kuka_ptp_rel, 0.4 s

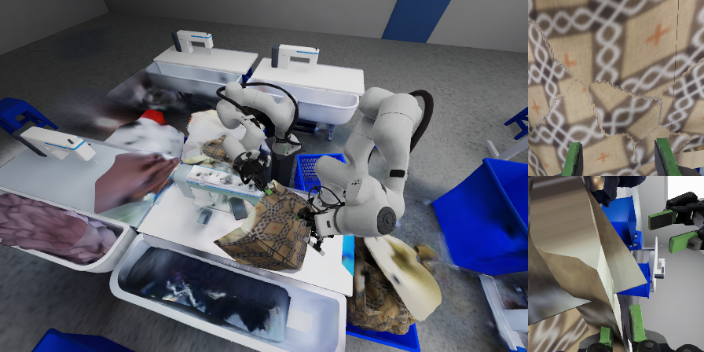R joints -46 82 89 -139 -28 166 -148, 350 216 322, -24 94 -25, -5 24 97, 16. L joints 26 -42 19 -150 -21 100 9, 284 404 343, 24 -50 -83, 54 -64 55, 55. Camera 562 629 1078, -25 -54 -80, -91 42 0

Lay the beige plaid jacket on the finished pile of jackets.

R: GRIP(0.0)
L: PTP_REL {A1 -0.36, A2 0.03, A3 0.22, A4 -0.01, A5 -0.06, A6 0.00, A7 0.08}
